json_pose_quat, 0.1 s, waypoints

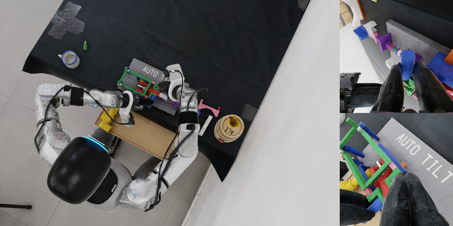R 367 2 91, 14 68 -72, 73 -56 -39, 0. L 287 12 68, 45 -61 -65, -3 72 -70, 13. Camera 101 -177 1220, 16 9 -98, 49 -87 0
{"right": {"position": [0.367, 0.002, 0.091], "rotation": [0.313, -0.858, -0.350, -0.210], "gripper": 0.000}, "left": {"position": [0.287, 0.012, 0.068], "rotation": [0.207, -0.101, 0.903, -0.363], "gripper": 0.013}}

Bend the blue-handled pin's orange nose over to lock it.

{"right": {"position": [0.368, 0.006, 0.084], "rotation": [0.315, -0.859, -0.344, -0.210]}, "left": {"rotation": [0.209, -0.100, 0.901, -0.366], "gripper": 0.000}}
